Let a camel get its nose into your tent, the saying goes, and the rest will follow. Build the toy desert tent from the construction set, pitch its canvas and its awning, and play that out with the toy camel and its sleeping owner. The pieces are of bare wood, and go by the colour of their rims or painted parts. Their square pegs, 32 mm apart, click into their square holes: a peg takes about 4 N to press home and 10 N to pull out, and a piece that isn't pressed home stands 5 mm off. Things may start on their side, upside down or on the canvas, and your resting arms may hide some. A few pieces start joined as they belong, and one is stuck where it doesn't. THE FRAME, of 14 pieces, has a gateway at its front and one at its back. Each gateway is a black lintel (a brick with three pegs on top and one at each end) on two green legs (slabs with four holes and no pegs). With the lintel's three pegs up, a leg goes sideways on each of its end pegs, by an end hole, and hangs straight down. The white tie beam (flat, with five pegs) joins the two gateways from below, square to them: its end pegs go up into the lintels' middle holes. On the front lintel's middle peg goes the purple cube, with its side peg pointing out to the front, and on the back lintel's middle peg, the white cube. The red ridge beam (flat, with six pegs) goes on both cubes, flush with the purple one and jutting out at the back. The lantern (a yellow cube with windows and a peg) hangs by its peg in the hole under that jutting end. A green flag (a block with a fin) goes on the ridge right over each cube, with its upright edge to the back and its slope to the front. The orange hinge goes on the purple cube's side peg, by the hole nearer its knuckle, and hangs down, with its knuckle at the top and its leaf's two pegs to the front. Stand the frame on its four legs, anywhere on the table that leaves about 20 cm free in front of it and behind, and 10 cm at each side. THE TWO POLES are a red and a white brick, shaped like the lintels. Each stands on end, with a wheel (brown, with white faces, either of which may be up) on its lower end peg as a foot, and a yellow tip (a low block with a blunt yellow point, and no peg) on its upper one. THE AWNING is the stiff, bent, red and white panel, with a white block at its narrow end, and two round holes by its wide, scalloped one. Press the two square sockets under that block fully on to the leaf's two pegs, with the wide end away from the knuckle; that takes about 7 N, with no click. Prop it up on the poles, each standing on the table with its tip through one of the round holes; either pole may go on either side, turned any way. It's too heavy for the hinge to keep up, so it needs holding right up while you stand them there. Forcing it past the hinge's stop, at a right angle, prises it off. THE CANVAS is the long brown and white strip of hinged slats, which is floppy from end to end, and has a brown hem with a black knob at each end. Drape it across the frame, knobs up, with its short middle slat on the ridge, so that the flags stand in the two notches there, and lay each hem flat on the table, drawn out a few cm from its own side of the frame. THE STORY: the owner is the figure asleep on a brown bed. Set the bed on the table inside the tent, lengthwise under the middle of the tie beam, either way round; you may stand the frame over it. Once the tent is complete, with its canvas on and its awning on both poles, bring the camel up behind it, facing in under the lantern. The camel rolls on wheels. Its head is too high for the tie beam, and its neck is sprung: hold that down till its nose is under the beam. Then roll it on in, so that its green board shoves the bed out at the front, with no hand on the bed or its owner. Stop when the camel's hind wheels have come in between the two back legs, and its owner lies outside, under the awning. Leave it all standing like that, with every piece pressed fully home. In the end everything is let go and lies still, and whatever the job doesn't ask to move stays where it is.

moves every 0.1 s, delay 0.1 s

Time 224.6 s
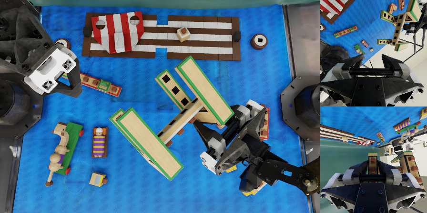C578 R519617272432547557430482431031 L460585277526594479579466448062

R506501503481509509490 L482538491506480508500
R506501502482509509490 L483541489506481508500
R506501502482509509490 L484544488507483508500
R506501502481510509490 L485547488508484508500
R505501502481510509490 L487548487509485507500
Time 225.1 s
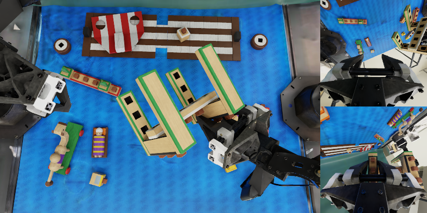C578 R522617272433552552426454450031 L452598271525597492593474473062

R505501502482510509490 L489550487510487507500
R503501502488507506490 L494539492508492506500
R503501502489506505490 L496540493509494506500
R503502502488506505490 L497545493510492507500
R503502502487507505490 L497547490511493508500
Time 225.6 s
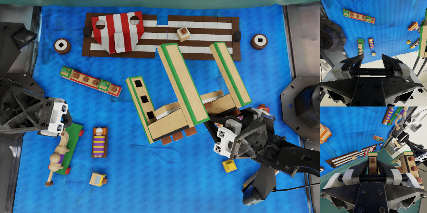C578 R524617272432556548427438469031 L448611266522598503597479487062

R503501502487507505490 L498549488513494508500
R503501502487508505490 L499550489514494507500
R503501502487507505490 L499550489514495507500
R503501502487507505490 L501550490515496507500
R503502501487507505490 L503551490516496507500
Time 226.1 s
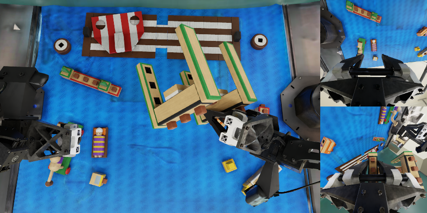C578 R526617272433559544431429489031 L448627259516597517599485495062

R503502501487508505490 L503552490516496507500
R502502501491506503490 L501539495513497506500
R502501501491505503490 L505537496512498506500
R502502501489506504490 L509540494512497506500
R503502502488507505490 L513543490513497506500
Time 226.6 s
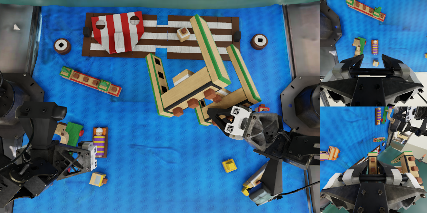C578 R527617272432561541435424506031 L451642254509595531600491499062

R503502502485509505490 L514543491511498505500
R504501501483511506490 L514545494510499506500
R504501501481512507490 L507542501508500505500
R505502501481511506490 L500538507507500504500
R505502500481511506490 L498526509505500503500
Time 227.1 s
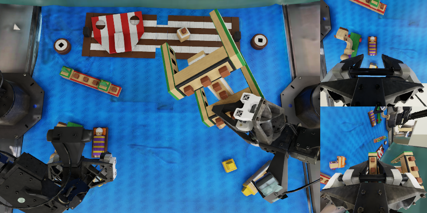C578 R529617272432564536444423532031 L456656250504592539600495501062

R505502500481511506490 L495518510505500503500
R504503500481512506490 L494513510505500503500
R504502501481512506490 L494512510506500503500
R504503500482511505490 L494511510506500504500
R504502500482511505490 L494511510505500504500
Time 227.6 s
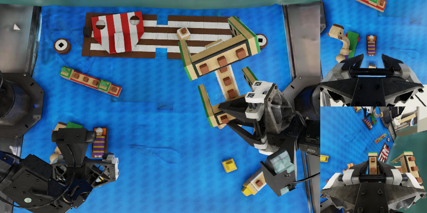C578 R532616272431567529462433564031 L456659250505592539600495500062

R504503499481512504490 L494511509505500503500
R504502500481512504490 L494511509505500503500
R504503500481512504490 L494511509505500503500
R504502499481512505490 L494511510505500504500
R504503499482511504490 L494511509505500504500
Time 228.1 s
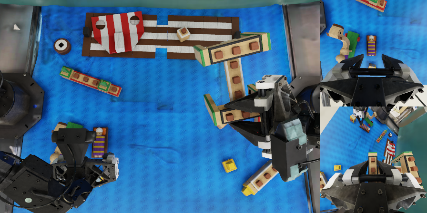C578 R535616272431569522481453586031 L456659250505592539600495500062

R504503499482511504490 L494511509505500503500
R504503500481512504490 L494511509505500504500
R504503500481512503490 L494511509505500504500
R503503500482511503490 L495509509505500503500
R503503499482511503490 L495507509504500502500
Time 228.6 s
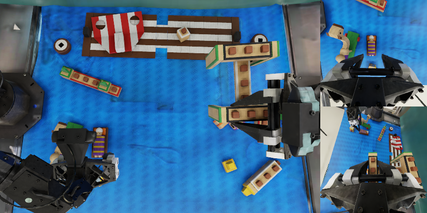C578 R538616272430569515500478598031 L456659250504592539600495501062

R503506499483510503490 L495506509504500502500
R503509499485510502490 L495505508504500502500
R501511499491506501490 L495505509504500502500
R499511500496502500490 L495506509504500502500
R498511500 L495506509504500503500
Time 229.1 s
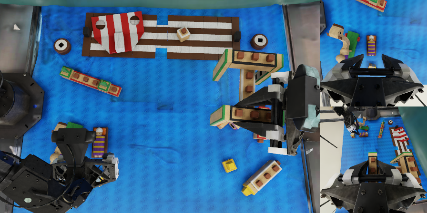C578 R540619272429569511512497599031 L456659250505592538600495501062

R497511500499501500490 L495507509504500503500
R497511500 L495507509504500502500
R497509499 L495507509504500502500
R497507499 L495507508504500502500
R497505498 L495507509504500503500
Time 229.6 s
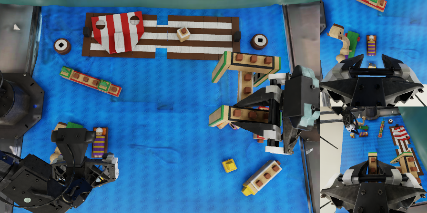C578 R540621273428568511513498599031 L456659250505592538600494501062

R498505498 L495507509504500503500
R498505499 L496506509504500502500
R497505499 L495507509505500502500
R497505499 L495507509505500502500
R498505498 L495507508504500503500
R498505498 L495507509504500503500
R498505498 L495507509504500503500
R498505499 L495507509504500503500
R497505499 L495507509504500502500
R498505499 L495507509504500502500
R498505498 L495507509504500503500
R497505498 L495507509505500503500
R497505498 L495507509505500503500
R498504498 L495507508504500502500
R497504498 L496507508504500502500
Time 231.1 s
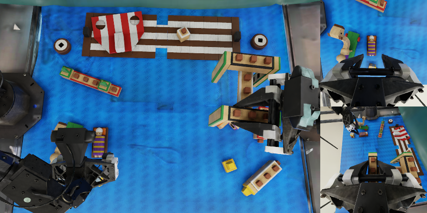C578 R540621273428568511513498599031 L456659250505592538600495501062

R497504499 L496507508504500502500
R498505499 L495507508504500503500
R498504498 L495507508504500503500
R497504498 L496507508504500502500
R497504498 L496507508504500502500
R497504499 L495507509504500502500
R497504498 L495507509504500503500
R498504498 L495507509504500503500
R497504498 L495507509504500503500
R497504499 L495507508504500502500
R497504499 L496507509505500503500
R497504498 L496506509504500502500
R497504498 L496507509504500502500
R497504498 L496507509504500502500
R497504498 L496507509504500502500
R497504498 L495507509505500503500
R498503499 L495507509505500503500
L496507509504500502500
L496507508504500502500
L496507509504500502500
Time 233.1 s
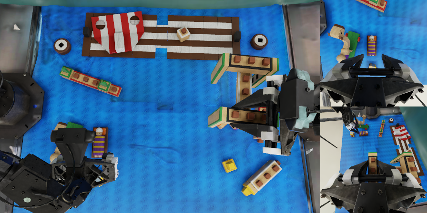C578 R539622272429569511513498599031 L456659250505592538600495501062

L496507509504500502500
L496507509504500502500
L496507509504500502500
L495507509504500503500
L495507509505500503500
L496507509505500503500
L496507509504500502500
L496507508504500502500
L496507508504500502500
L497505506503500502500
L498503503502500501500
L498503503
L499503504
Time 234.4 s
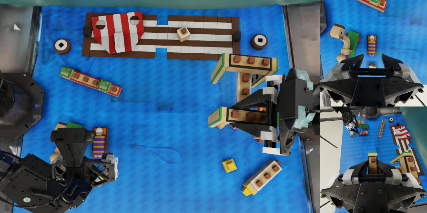C578 R539622272429569511513498599031 L456658250505592538600495501062

L499504505
L498504504
L498504504
L499504505
L499505505
L498504504
L499504505
L498504504
L498505504
L498504504
L499504505
L499505505
L499504505
L498504504
L499504504
L499504505
L498505505
L498505504
L499504504
L499504504
L499505505
L499504505
L498504504
L498505505
L499504505
L497513510504500502500
L496520515505501503500
L495523518506500503500
L494525519506500504500
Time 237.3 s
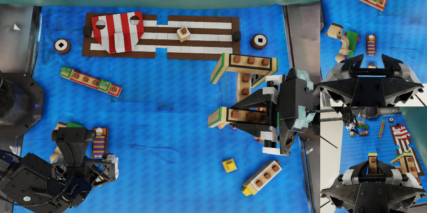C578 R539622272429569511513498599031 L456660251506593537600494500062

L493525517506500504500
L494523516505500504500
L494521515505500504500
L494517514505500503500
L493516514505500503500
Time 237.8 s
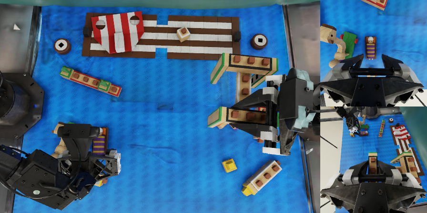C578 R539622272429569511513498599031 L457665253506592538600494500062

L493517514505499504500
L492519515505499504500
L493518515505499504500
L492516513505500504500
L492513512505500504500
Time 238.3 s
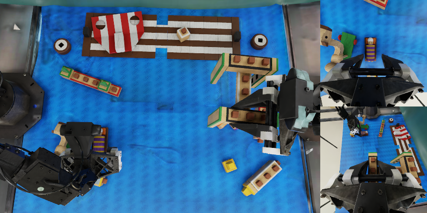C578 R539622272429569511513498599031 L457667254506592538600494500062

L492512512506500504500
L492512512506500504500
L492511512505500504500
L492510511505500504500
L492510511505500504500
L492510511505499504500
L492510511505499504500
L492510511505500504500
L492510511505500504500
L492510511505500504500
L492510511505500504500
L493510511505500503500
L492510511505500504500
L491513512505500504500
L490514514505500503500
L488516515505500504500
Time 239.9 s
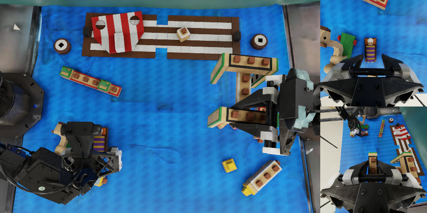C578 R539622272429569511513498599031 L456668255506592538600494500062

L488516516505499504500
L490513515505499504500
L492512513505500504500
L492511512505500503500
L492510511504500503500
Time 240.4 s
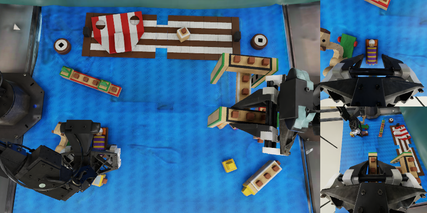C578 R539622272429569511513498599031 L456670256506592538600494501062

L492510511505500504500
L492510511505500504500
L492510511505500504500
L492509511505500504500
L492509511505500504500
L492509511505500504500
L492510511504500504500
L492510511504500504500
L492510511505500504500
L492510511505500504500
L492510511505500504500
L492509511505500504500
L492509511505500504500
L492509511505500504500
L492509510505500504500
L492509511505500504500
L492509510504500503500
L493510510504500503500
L492510510505500504500
L492509511505500504500
